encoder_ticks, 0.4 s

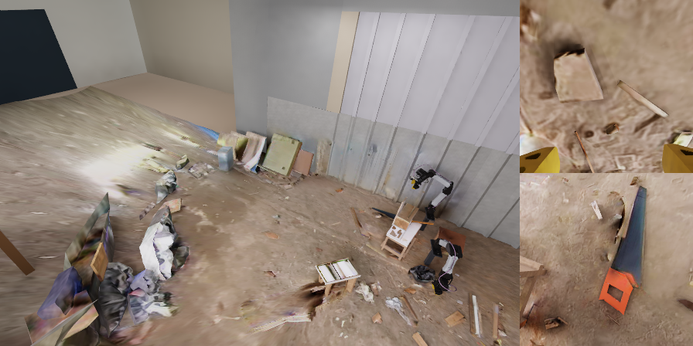R joints -13 78 98 -84 -6 -11, 275 -314 305, 46 -1 -89, -2 -100 0, 94. L joints 91 143 71 -14 0 -96, -5 644 -174, 0 7 -100, -12 99 7, 52. Camera 1019 2453 2089, 32 -75 -58, -92 -39 0
1898,2931,3165,1096,1985,1922,94,3082,3673,2855,1884,2045,955,52

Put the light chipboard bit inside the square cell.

1898,2931,3165,1096,1985,1922,94,3084,3693,2855,1862,2049,957,54
